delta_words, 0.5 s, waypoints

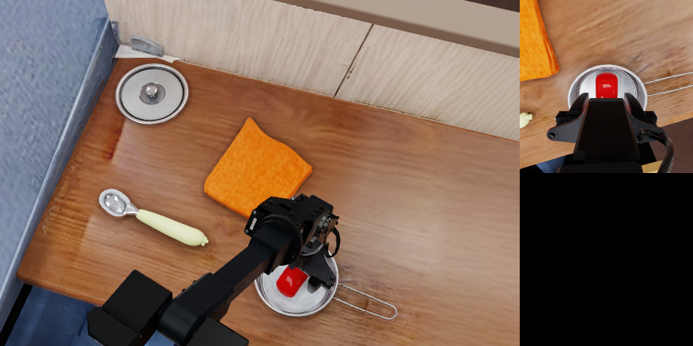R 47 824 287, 0 100 0, 77 0 -63, 48. Camera 854, 0 89 46, 100 0 0

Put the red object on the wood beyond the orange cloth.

R down 5 near 2 tipaway 0 close 5
